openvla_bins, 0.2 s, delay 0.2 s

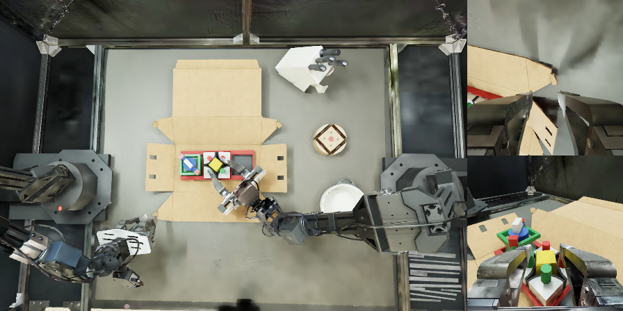R -44 28 797, -71 -67 23, 70 -72 5, 37. L -223 168 801, 35 -27 90, -93 5 37, 27. Camera 860, -3 -10 -99

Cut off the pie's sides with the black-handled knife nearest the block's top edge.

128 125 98 111 121 109 144 128 128 128 128 128 128 110
